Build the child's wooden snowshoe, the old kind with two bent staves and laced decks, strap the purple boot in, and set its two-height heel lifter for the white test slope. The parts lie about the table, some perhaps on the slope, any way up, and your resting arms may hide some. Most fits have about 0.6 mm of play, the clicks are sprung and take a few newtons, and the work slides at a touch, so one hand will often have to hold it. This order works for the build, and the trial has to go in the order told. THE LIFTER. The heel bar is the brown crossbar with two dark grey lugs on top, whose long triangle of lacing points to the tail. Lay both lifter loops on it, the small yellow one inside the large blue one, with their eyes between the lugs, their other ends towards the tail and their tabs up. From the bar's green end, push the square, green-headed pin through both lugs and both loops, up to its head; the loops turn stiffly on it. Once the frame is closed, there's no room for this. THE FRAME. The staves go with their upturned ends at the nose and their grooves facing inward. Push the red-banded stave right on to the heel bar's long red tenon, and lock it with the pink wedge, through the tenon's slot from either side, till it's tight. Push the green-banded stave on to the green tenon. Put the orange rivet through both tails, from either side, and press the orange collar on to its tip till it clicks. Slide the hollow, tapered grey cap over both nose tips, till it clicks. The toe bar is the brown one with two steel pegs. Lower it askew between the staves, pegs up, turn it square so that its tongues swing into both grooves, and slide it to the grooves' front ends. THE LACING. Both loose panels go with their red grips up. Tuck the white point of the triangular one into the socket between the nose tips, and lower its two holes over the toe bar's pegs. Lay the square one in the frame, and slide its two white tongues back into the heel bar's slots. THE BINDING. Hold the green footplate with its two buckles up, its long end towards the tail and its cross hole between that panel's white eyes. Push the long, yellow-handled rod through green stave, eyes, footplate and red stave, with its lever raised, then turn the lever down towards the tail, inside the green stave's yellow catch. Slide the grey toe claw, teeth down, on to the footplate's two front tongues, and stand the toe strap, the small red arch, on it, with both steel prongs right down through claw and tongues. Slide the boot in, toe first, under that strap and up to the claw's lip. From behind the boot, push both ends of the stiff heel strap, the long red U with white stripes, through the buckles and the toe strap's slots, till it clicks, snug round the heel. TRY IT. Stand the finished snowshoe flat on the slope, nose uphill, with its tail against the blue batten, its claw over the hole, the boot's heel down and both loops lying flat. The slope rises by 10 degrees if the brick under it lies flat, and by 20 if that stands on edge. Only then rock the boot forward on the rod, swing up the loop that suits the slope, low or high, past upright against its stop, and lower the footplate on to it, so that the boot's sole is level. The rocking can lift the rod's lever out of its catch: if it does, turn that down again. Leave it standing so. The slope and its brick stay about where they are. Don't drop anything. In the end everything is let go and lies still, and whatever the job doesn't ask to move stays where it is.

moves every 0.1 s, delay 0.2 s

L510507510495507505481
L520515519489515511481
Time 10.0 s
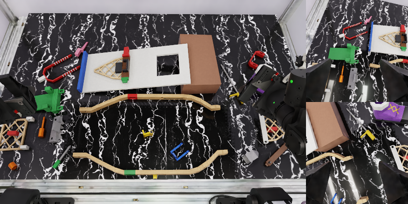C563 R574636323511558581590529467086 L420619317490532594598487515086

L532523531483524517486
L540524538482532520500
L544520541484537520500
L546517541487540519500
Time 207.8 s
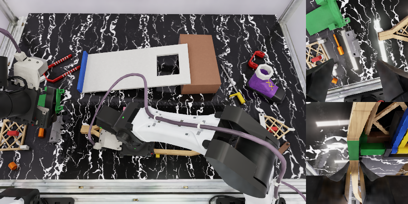C563 R501682295502600500505500600013 L428646314515585550596501471076

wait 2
R501500499500500500518 L491500498491494501460
R500500499500500500518 L483501496481488502460
R500500499500500500517 L474503494472482503468
L469505493467478503495
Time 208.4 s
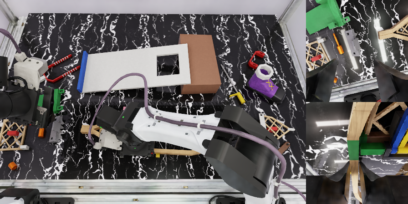C563 R501682295502600500505500600028 L426646313513588546597500474037

R501491499 L473525488469479503500
R501483498 L478538485473482503500
R500471499 L484550486480487503500
R500461500 L487558489483489503500
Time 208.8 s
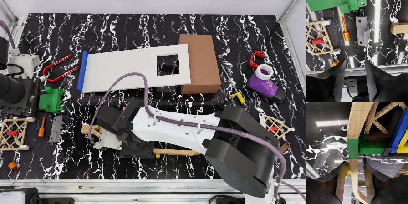C563 R501681295502600499505501600030 L418652313504598519600497494033

R503464512501501505500 L489553494488491503500
R507470523501501508500 L490543502493493502500
R511480541500501513500 L492525506498495502500
R510488554500500516500 L494513506500497502500
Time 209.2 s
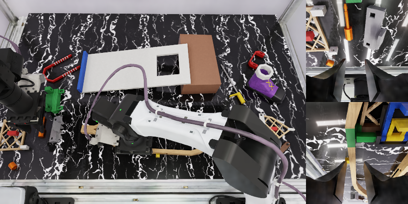C563 R500673298500600500506500600030 L416669309502600501600498503033

R505492557501498519500 L496505504
R499493556502497520500 L498503501
R492493545503495519500 L498503499
R488494536503494517500 L498503498
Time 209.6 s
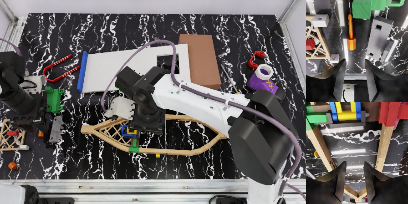C563 R508672315489599499512503599030 L414671311500600502600499504033

R487498520502494512500 L499503498
R487501508500495508500 L499502498
R488502502500496505500
R489502500500497504500
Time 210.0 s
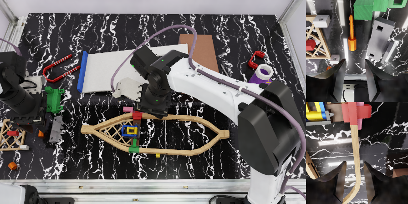C563 R508670324478598501509501600030 L414672310500600501600500505033

R490502500500498504500
R490501500500498504500
R492501500500498504500
R494501500
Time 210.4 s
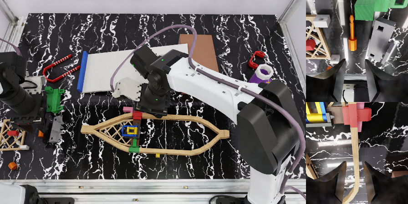C563 R506670325476597500508501600030 L414672310500600501600500505033

R497501500
R499502499
R501502499
R501502498
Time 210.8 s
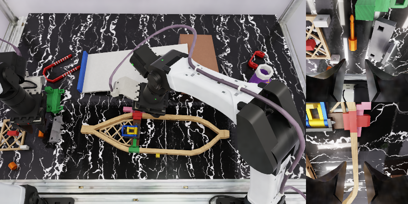C563 R505670325473596501507501600030 L414672310500600501600500505033

R502502498
R502502498
R502502499
R502502498
R502502498
R502501498
R502501499
R502501499
R502501499
R502501498
R502501498
R502501498
R502501499
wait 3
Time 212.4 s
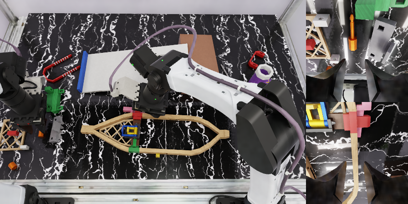C563 R505670325473596500507502600030 L414672310500600501600500506033

R498508499 L498507501
R495514499 L496513502499501499500
R494517500500499499500 L495516503
R491517501 L496517506
R490513502 L498514507502502500500
R491510503 L499512508503502500500
R492509504 L499511508503502500500
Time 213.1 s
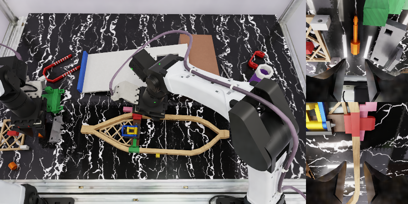C563 R505676324475597498506504600030 L413677309500600497600500507033

R493508504 L499509507503502500500
R493509503 L499509507503502500500
R493509503 L499509507503502500500
R493508502 L499509507502502500500
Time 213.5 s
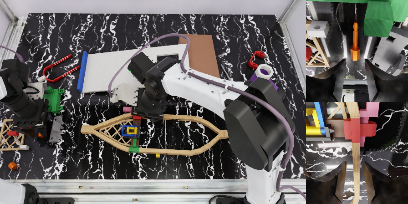C563 R504678324475597498505503600030 L413679309500600497600500507033

R494505503 L499507506502502500500
R495503502 L499504506502502500500
R495501503 L499502506503502500500
R495501502 L499501506502502500500
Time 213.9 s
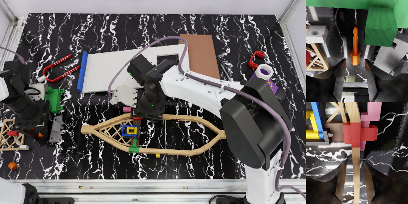C563 R503680324475597498505503600030 L413681309500600497600500507033

R496501502 L499501505502502500500
R496501502 L499501505
R496501502 L500501504
R498501502 L500501503
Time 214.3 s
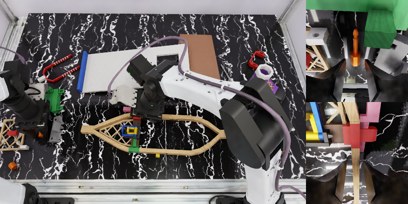C563 R502680324474597499505503600030 L412681310500600499600500505033

hold
hold
hold
hold
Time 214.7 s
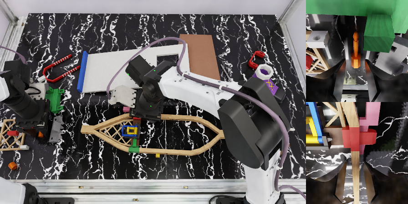C563 R502680325474597500506502600030 L412682310500600499600500505033

hold
R500499500500500500470 L500499500500500500473
R500499500500500500470 L500499500500500500473
R500499500500500500482 L500499501501500500483
R500499500500500501488 L500499501500500500492
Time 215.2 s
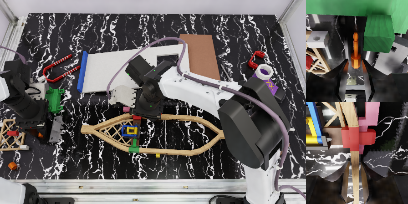C563 R502680325475597500506501600013 L412682310500600499600500505014

R500499500500500501488 L500499500500500500492
R500499500500500501488 L500499500500500500492
hold
hold
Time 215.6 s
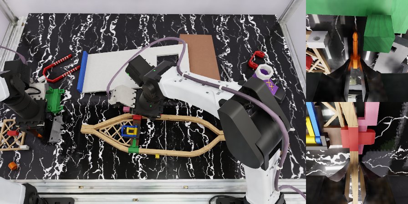C563 R502680325475597500506501600013 L412682310500600499600500505014

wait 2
L501488499
L501478498
L506471487
L511468474
L513472467501501500490
L516478458
L520484453496501499490
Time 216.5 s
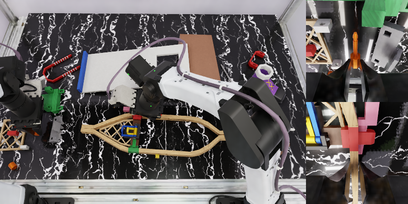C563 R502680325474597500506501600013 L413672308499600504600501505014

L522485450495501499490
L518488459495500500490
L522491461496500500490
L526495461495501500490
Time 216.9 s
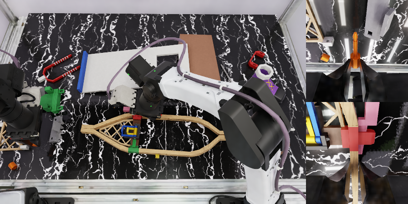C563 R502680325474597500506501600013 L417667298500600503600500502014

L526498462495501500490
L526499467496500500490
L526502472496499501490
L533512480496499501490
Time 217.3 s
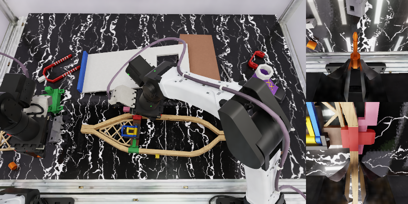C563 R502680325474597500506501600013 L426664288500600503600500497014

L537519487496499501490
L532520494497497501490
L529523506499496501490
L525524513501495500490
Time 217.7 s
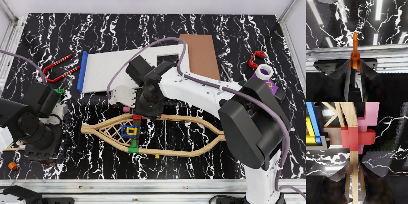C563 R502680325474597500506501600013 L436667284499600499600500491014

L522524516501496500490
L519521515502497500490
L516517513502497499490
L515513511503498499490
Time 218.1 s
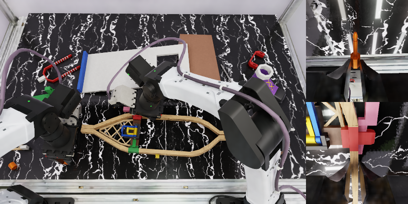C563 R502680325474597500506501600013 L442673287498600497600501493014

L513511510503498499490
L512509508
L511508508
L510507507
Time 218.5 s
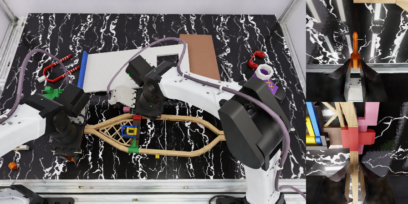C563 R502680325474597500506501600013 L445676290499600498600501494014

L510507508
L510506508
L509504507
L508501505
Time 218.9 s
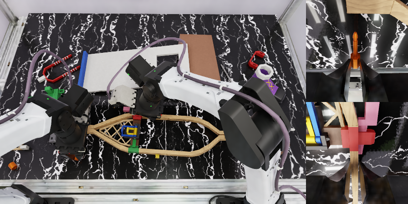C563 R502680325474597500506501600013 L446679291499600498600501494014

L507500504
L506499504
L505499503
L505499503
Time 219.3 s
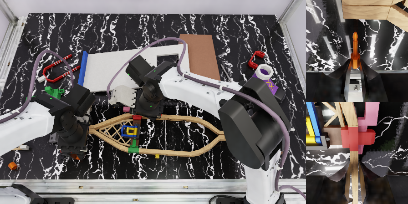C563 R502680325474597500506501600013 L447679291499600498600501494014

L504500503
L503500502
L501500502
hold
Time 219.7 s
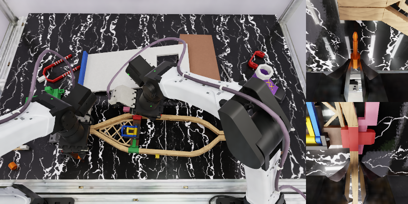C563 R502680325474597500506501600013 L448679292499600500600501495014

hold
hold
L500502502499501501490
R501501500 L501503505
L501503505
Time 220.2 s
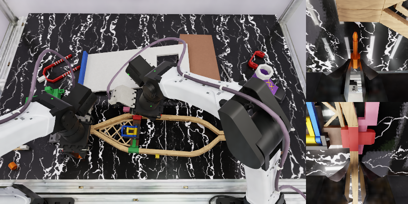C563 R502680325474597500506501600013 L448679292500600500600500495014

L501503506499502500490
L501503506
L500503506
L499502504
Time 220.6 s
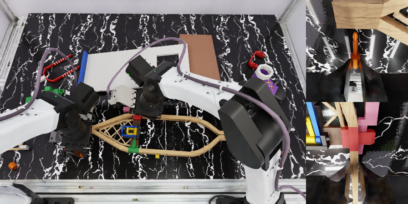C563 R502680325474597500506501600013 L449680294499600499600501495014

L498500502
L498500501
L498500501
L497500501
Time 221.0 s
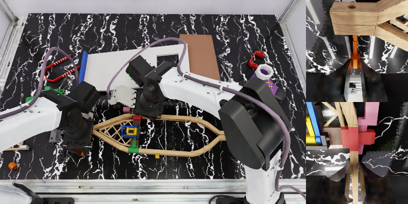C563 R502680325474597500506501600013 L450681295499600499600501494014

L497500500
hold
hold
hold
L499499500500499499490
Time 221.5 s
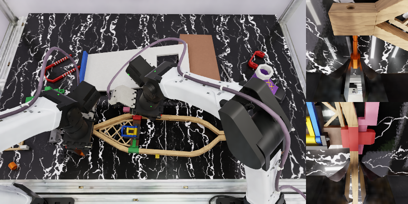C563 R502680325474597500506501600013 L449681295499600499600501492014

L498499501500498499490
hold
hold
hold
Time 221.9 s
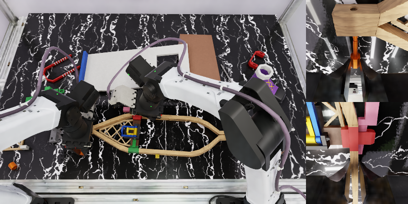C563 R502680325474597500506501600013 L449681295499600499600501494014

L502499499
L502499499
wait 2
L501499501
L501499503501501500490
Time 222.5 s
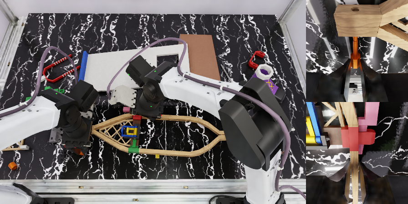C563 R502680325474597500506501600013 L449681295499600499600500494014

L501499505
L501499507
L501499507
L500500506
L500501505
L500500505
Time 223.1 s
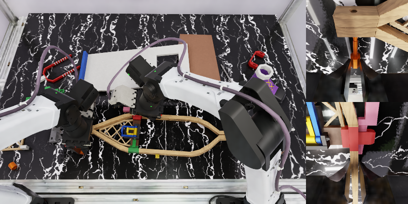C563 R502680325474597500506501600013 L449680296500600499600500493014

L500500505
L500501505
L500501505
L500501504
L500500504
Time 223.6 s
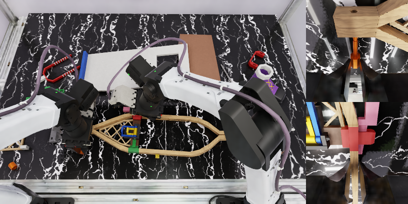C563 R502680325474597500506501600013 L449680296500600498600500493014

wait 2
R501503493498498499490 L503500513504500499490
R501504486496495498490 L507499525508499498490
R501504487496495498490 L507499528508500498490
R502504488496496498490 L506499528507500498490
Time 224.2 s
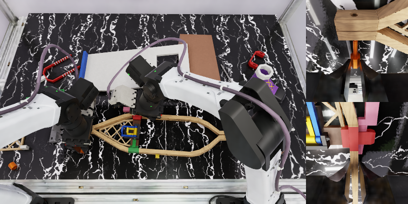C563 R502680325474596500505501600013 L449680298500600499600500493014

R501504489496496499490 L506499526506501498490
R501504489496496499490 L506498527506500498490
R501504489496497498490 L506497525505501498490
R502504490497497498490 L505497522504501499490
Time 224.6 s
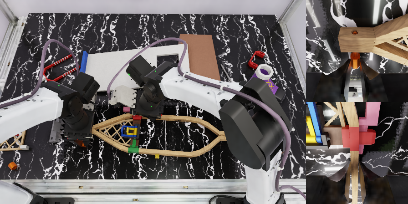C563 R502680324473596500504501600013 L450681304500600502600500494014

R501504490497498498490 L504497521503501499490
R501504490497498498490 L504497521503501499490
R502504490497498498490 L505498520504500498490
R502504490497497498490 L505498518506500498490
